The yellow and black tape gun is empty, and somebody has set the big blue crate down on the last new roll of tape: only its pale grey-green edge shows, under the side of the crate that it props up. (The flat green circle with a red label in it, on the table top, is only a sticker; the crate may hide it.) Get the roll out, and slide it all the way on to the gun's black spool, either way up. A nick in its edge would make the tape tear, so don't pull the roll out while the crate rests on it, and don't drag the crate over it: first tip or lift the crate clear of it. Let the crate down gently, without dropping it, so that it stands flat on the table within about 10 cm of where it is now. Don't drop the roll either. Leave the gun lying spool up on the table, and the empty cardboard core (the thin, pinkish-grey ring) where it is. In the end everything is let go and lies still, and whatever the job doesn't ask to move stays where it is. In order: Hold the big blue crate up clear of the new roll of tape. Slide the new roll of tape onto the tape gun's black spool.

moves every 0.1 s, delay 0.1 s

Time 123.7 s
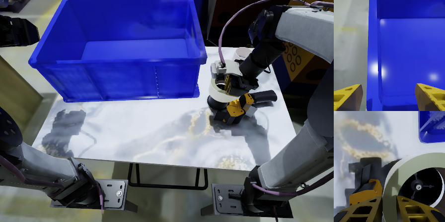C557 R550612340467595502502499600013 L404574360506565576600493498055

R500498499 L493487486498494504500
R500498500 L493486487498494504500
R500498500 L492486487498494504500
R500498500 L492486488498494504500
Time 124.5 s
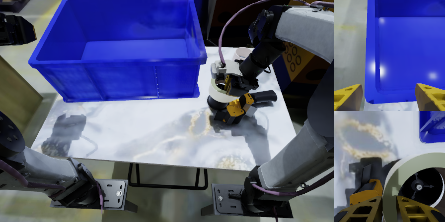C557 R550612340467595501502499600013 L405571356506566575600493499055

L490492494499494504500
L489493494499494504500
L490495494498494504500
L491497495498495503500
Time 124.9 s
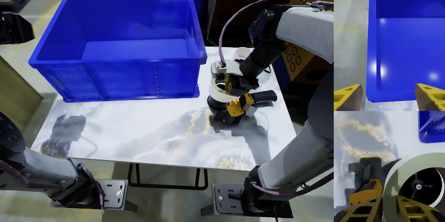C557 R550612340467595502502498600013 L405569355504566575600494500055

L494500497498496502500
L496502498499497501500
L498502499
hold
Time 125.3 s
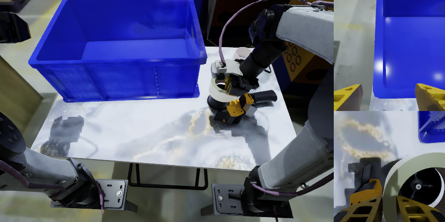C557 R550612340467595502502498600013 L403568355500567575600497503055

hold
L500503501
L501503501
L500503501
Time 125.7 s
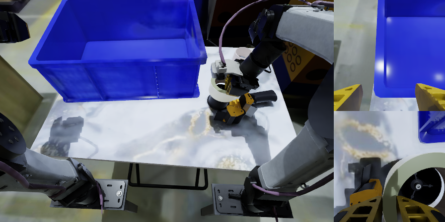C557 R550612340467595502502498600013 L402568354499567574600497504055

L500502501
hold
hold
hold
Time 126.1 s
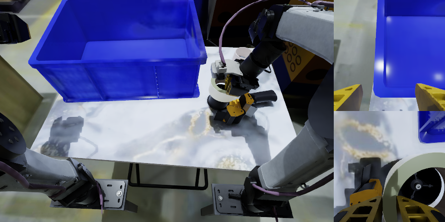C557 R550612340467595502502498600013 L402569354499567574600497504055

R499500500
R498501500
R498501500
R498502500
R498503500
R498504500
R498504500
R498505500
R498505500
R498506500
R498506500
R498506500
R498505500
R498505500
R498504500
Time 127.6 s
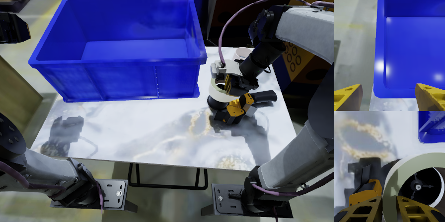C557 R550612340467595502502498600013 L402568354499567575600497504055

R499503500
R500502500
hold
hold
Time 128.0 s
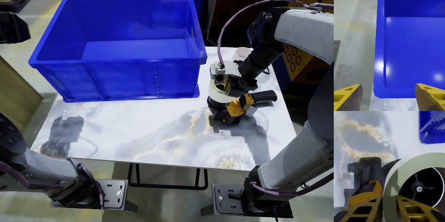C557 R550613340467595502502498600013 L402568354499567575600497504055

hold
R500501500
R500502499
R500502499
R500503499
hold
R500502501
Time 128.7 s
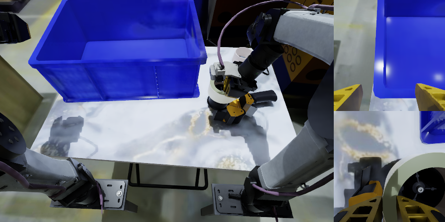C557 R550614340467595502502498600013 L402568354499567575600497504055

R500502501
R500502501
R500503500
R500503500
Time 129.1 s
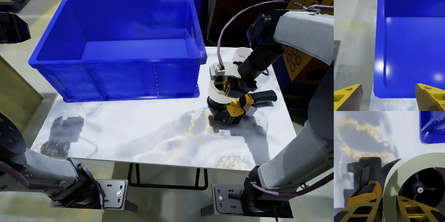C557 R550614340467595502502498600013 L402568354499567575600497504055

R500504500
R500504500
R500504501
R500504501
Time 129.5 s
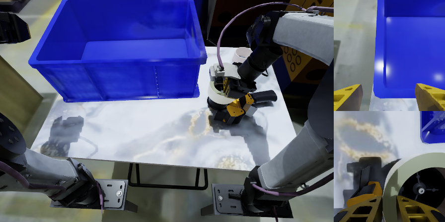C557 R550615340467595502502498600013 L402568354499567575600497504055

R500503501
R500503500
R500503500
R500503500
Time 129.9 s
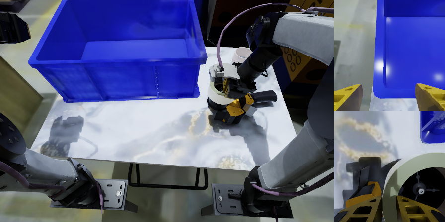C557 R550615340467594503502498600013 L402568354499567575600497504055

R500502500
R500502500
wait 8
R500503500
R500506500
R500510500
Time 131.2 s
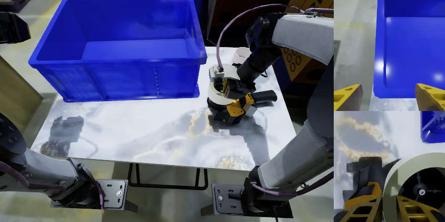C557 R550616340467595502502498600013 L402568354499567575600497504055

R500512500
R500513501
R500513503
R500512503
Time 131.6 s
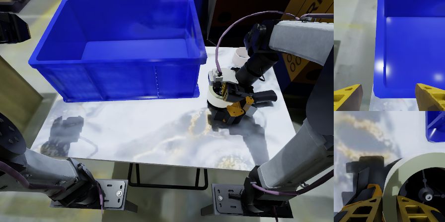C557 R550620340467594501502499600013 L402568354499567575600497504055

R500510502
R500507502
R500505502
R500503502
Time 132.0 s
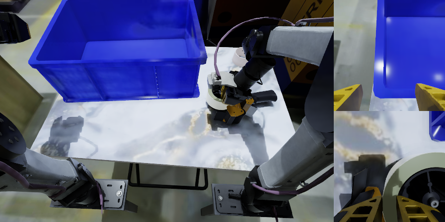C557 R550623340467594502502499600013 L402568354499567575600497504055

R500502502
R500501501500500500514
R500501501500500500510
R500501501500500500508
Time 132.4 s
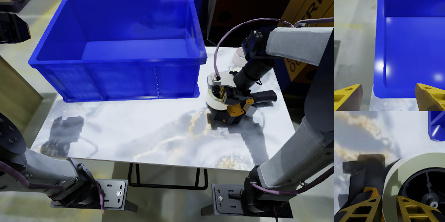C557 R550624340467594502502498600019 L402568354499567575600497504055

hold
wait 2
R501488498
R502475497
R504458492500500500512
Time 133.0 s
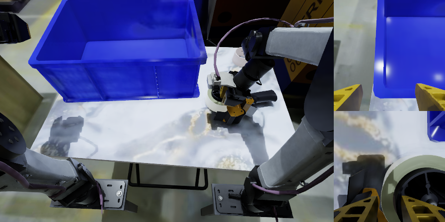C557 R549623340467594502502498600023 L402568354499567575600497504055

R507446488500500500512
R509435479500499500519
R512430473499499500513
R508449474498499500507
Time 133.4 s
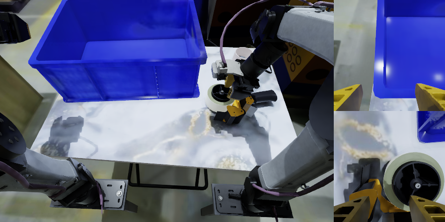C557 R551609340467594504502497600043 L402568354499567575600496504055

R504471478497498500500
R500489481496498500500
R501494488497498500500
R501494492
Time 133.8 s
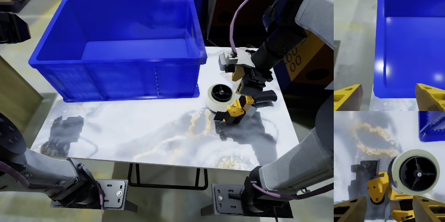C557 R552600336467594502502498600046 L402568354499567575600496504055

R501494494
R501494496
R501494498
R501495500
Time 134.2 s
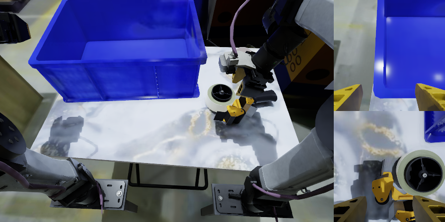C557 R552600334467594500501500600046 L402568354499567575600496504055

R501496501
R501498501
hold
hold
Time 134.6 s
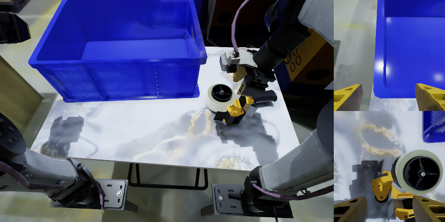C557 R553599334467594501500499600046 L402568354499567575600496504055

hold
hold
hold
hold
